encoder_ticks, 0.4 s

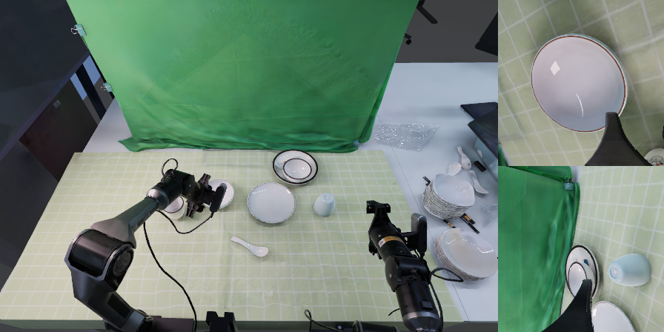R joints -7 47 -31 -6 18 79, 267 -322 218, 83 -8 -56, -56 -19 -81, 85. L joints -20 95 -67 0 43 91, 367 172 110, 34 -11 -94, -88 31 -35, 37. Camera -104 -9 875, 63 4 -77, 6 -100 -1
1966,2579,1698,1980,2249,2945,85,1818,3132,1291,2049,2537,3088,37

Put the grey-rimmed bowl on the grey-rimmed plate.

2052,2779,1582,1971,2268,2989,36,1819,3209,1315,2049,2438,3086,36
